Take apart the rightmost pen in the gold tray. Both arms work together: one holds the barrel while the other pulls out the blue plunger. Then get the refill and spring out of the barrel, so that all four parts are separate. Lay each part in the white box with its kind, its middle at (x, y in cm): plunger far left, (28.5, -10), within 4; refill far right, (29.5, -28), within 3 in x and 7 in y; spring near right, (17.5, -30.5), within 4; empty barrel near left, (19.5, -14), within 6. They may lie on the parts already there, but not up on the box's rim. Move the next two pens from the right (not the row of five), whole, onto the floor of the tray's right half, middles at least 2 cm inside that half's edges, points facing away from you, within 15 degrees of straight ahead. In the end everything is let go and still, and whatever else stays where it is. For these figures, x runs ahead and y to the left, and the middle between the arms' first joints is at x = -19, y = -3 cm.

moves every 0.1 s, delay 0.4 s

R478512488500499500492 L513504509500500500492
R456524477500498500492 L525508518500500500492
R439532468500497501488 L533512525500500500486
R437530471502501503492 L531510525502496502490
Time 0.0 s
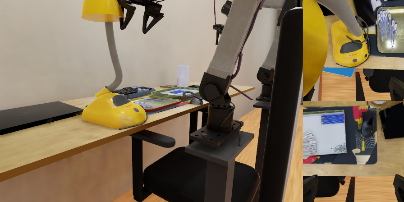C512 R601476541463587534568500573090 L485476408465588531567501574090

R435528477504505505488 L520512524503499503487
R433529478504506505491 L512516523504502503492
R431529479504506505488 L502519524506508503489
R431528479503505506492 L498520527507513504493
R431528477503505506488 L496519531508518505489
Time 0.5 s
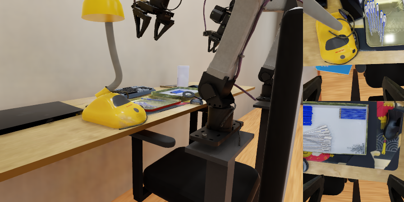C512 R582488528463589528559499581074 L497482416469590531572501569071

R431528476503504506491 L497519535509522505492
R429526474503503506488 L497519537509524505489
R425521474503503508492 L497521538509525504492
R424519473503502509488 L497523539508525504489
R426520472503502508491 L497524539508525503492
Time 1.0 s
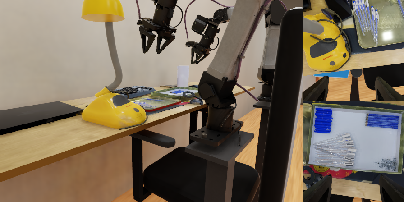C512 R556505515463589528556497583054 L499493423472589536580500561054

R432522474503501507489 L497523539509526504489
R437524475502501506493 L497522538509526504492
R449524480502501506500 L499513529508520503500
R457523483503501506500 L500503520507513503500
R465523485503501506500 L501495512506507502500
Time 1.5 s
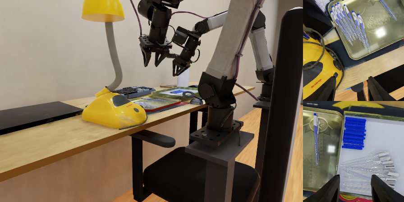C512 R528520501461587528554497584035 L498505434483587546593499537036

R466523486503501506500 L501495508505505501500
R474520491502501505500 L502497506504503500500
R482517496502502505500 L502497505503503500500
R489507500502502504500 L502498504503502500500
R492501501502502504500 L502498504503502500500
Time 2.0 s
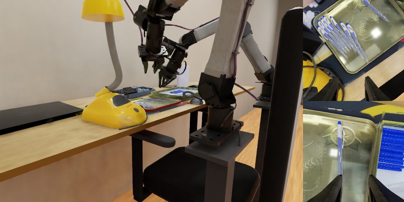C512 R511533492457586529551497586031 L498511441489585552598500520031

R495502501502502502500 L502498504503502500500
R497503501 L502498504503502500500
R498503500 L502498504502502500500
R499504500 L503498503502502499500
R498504500 L502498503502502499500
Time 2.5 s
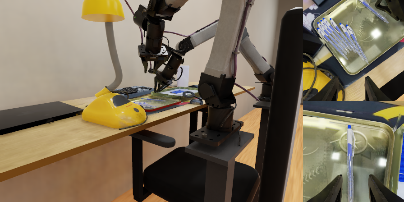C512 R506538491454584529551498586031 L498510442489584553598500519031

R498504500 L502498503502502499500
R499504500 L503498503502502499500
R498504500 L503498503502502499500
R498504500 L503498503502502499500
R498504500 L503498503502502499500
R498504500 L503498503502502499500
R498504500 L502498503
R498502500 L501498502
R498500500 L501498502
R497496500 L500499501
R497495500
R497495500
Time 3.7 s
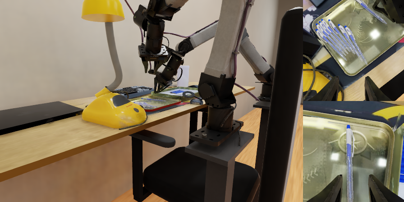C512 R506539491455584530552497585031 L498510442491584554598499518031

R497496500
R498496500
R498497500
R499497500
R499497500
R499497500
R498500499
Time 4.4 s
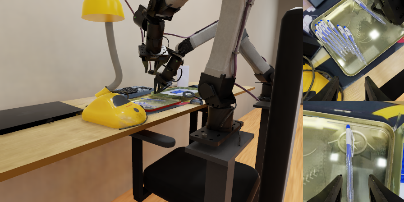C512 R506539491455583531553497585031 L498510442491583555598499517031

R497503498500499501500
R496505498
R496508497500498500500
R497510497500497500500
R497509497500497500500
R498509497500497500500
R499512496500497499500
R501514496500497498500
R502515496500497498500
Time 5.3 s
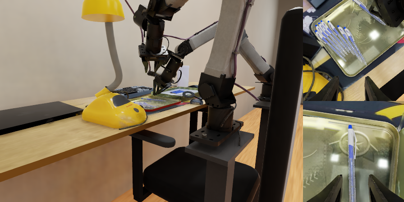C512 R505541490453583531552498585031 L498510443491583555598499517031

R503515497500497498500
R503515498499497498500
R504516498499497498500
R504517498499498497500
R505517498499498497500
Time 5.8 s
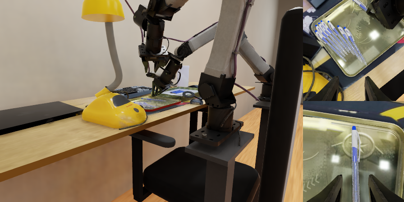C512 R503543490452582531552498586031 L498510443491583555598499517031

R504517498499498497500
R504516498499498498500
R505516498499498498500
R505514498499498498500
R505512498499498497500
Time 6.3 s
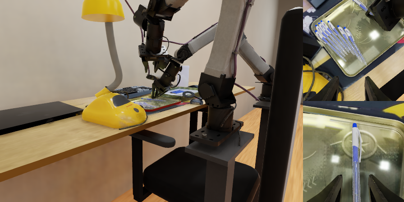C512 R503545490452582531551498586031 L498510443491583555598499517031

R504510498499498497500
R505510498499498497500
R504509498499498498500
R504508498499498498500
R504507498499498498500
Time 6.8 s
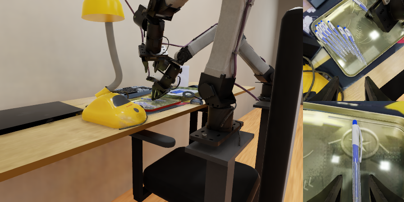C512 R503548490451582531551498586031 L498510443491583555598499517031

R505508499499498497500
R505508498499498497500
R505508498499498497500
R505508498499498497500
R505508498499498497500
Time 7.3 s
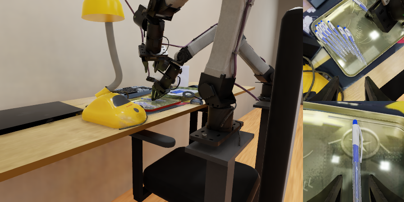C512 R503548490451582531551498586031 L498510443491583555598499517031

R505508498499498497500
R505508499499498497500
R505507499500498498500
R505506499
R500500500500500500500
R500500500
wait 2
R500500500500500500470
R500500500500500500470
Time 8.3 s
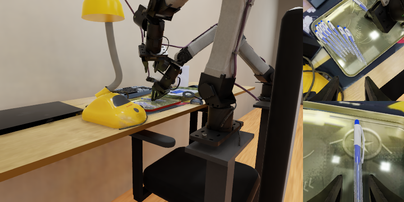C512 R503548489451582530550499586031 L498510443491583555598499517031

R501500500500500500489
R501500500500500500493
R501501500500500500493
R501500500500500500493
R501487500 L504504510499508501500
R501475500 L508508520499515501500
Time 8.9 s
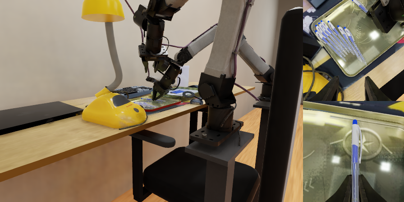C512 R503548489450581530550499586008 L498510443491583555598499517031

R504468501500493501493 L512511529498522501500
R507461503499485503493 L514510535498526501500
R511460504498473506493 L514506537499527501495
R511458506497463510493 L515506535499528501495
R508459509497457513493 L517509533498528501500
R506461506497453515493 L520512530497528500500
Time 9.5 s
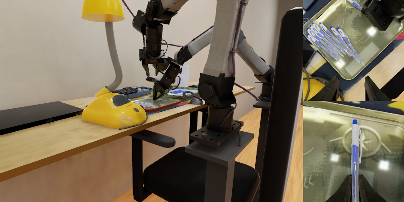C512 R504548489452583529547497588008 L500514446498585553600499505031

R506462500497450516493 L521513529496528499500
R510464498498448516493 L521512528496528499500
R516467504499449515493 L520512525496522499500
R519468500497448515493 L521512520496516498500
R522468493496446514493 L520511516497510498500
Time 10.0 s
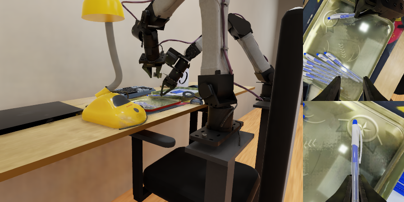C512 R512542491443582500506505600008 L504517460513586550596502473027

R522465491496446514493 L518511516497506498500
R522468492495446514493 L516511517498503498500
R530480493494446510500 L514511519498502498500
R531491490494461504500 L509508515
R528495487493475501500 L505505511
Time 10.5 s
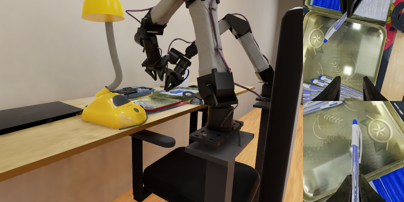C512 R518536496445576465451505587007 L509521469522587544588502452026

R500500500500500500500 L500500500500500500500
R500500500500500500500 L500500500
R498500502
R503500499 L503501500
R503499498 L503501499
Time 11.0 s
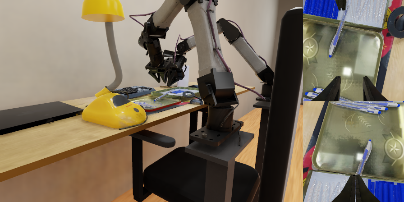C512 R523531498461571441416499555000 L512524473524587543586501449026

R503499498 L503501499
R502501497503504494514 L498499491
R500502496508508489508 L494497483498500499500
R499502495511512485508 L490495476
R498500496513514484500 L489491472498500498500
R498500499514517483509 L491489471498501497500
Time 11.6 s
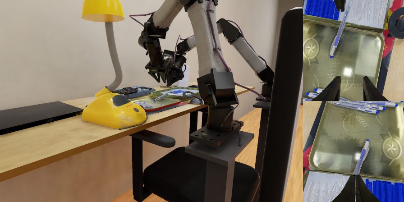C512 R521532499459571443417497556002 L512524473524587543586501449026

R500503502514518481507 L494489471498501497500
R502506503514519480510 L500493477498502496500
R504507503515519479506 L505496485498502496500
R506508502513517481507 L509498492498503497500
R507508502512516483500 L509498494498502497500
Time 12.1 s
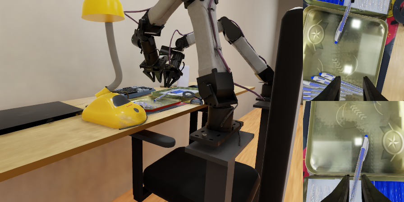C512 R519533496465585460424499565015 L505522466523587543587502451026

R508510502508512487500 L508498495498501497500
R507511502505508491500 L508498495498501497500
R507508502502505494500 L507498496499501497500
R505502501501504496500 L507498496499501497500
R503498500500503498500 L507498496
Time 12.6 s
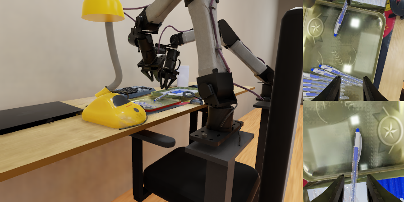C512 R516535495476595481436500577026 L504521463524588542587501451026

R503496499 L507498496
R502496499 L507498496
R502496499 L507498496
R502496499 L506498496
R502496499 L504498497
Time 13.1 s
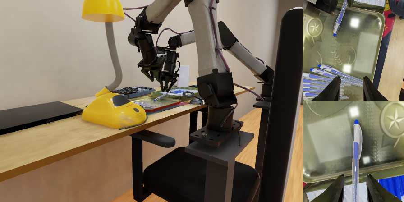C512 R518539496481597485440501580026 L504521462524588542587500450026

R502496499 L503498499
R502496499 L502499499
R502496499
R502496499
R501497499
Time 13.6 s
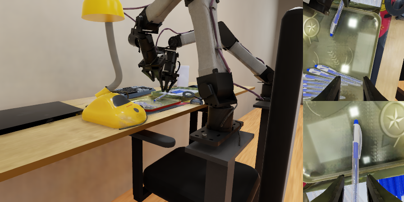C512 R518539496481597485440501580026 L506521462526587541587498450026

R501497499
R500497499
R500497499
R500497499
R500497499
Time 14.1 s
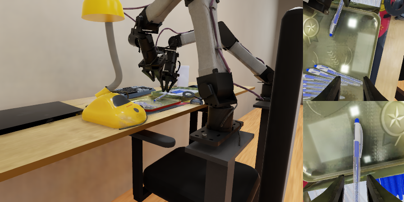C512 R518539496482597485441502581026 L506521461526587541587498450026

R500497499
R500497499
R500497499
R500497499
R500497499
R500497500
R500497500
R499500499
R499503499
R499504499
R499506499
R500509499
R501511499
R502513499
R502513499
R501512499
R500509499
R500507499
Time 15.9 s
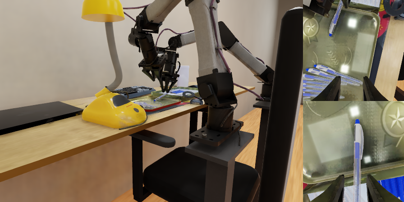C512 R518540495482597485441502581026 L506521461526587541587498450026

R501506499
R501506499
R502506499
R502505499
R502505499
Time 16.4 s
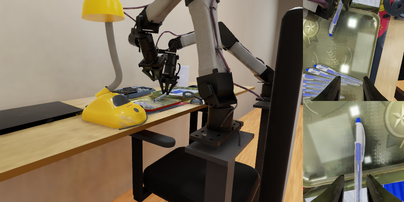C512 R518542495482597485441502581026 L506521461526587541587498450026

R502505500
R502505500
R502505500
R502505499
R502505500
R502505500
R502505500
R502505500
R502504500
R501503500
R501503500
R501503500
R501503500
R501503500
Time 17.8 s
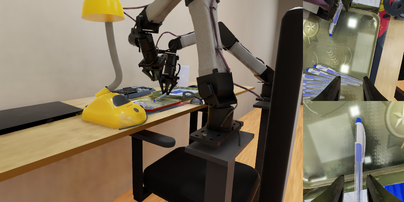C512 R518542495482597485441502581026 L506521461526587541587498450026

R501503500
R501503499
R501502500
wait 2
R502500500499500499490
R502499501499500499490
R502499501499500499478
R501499501499500499483
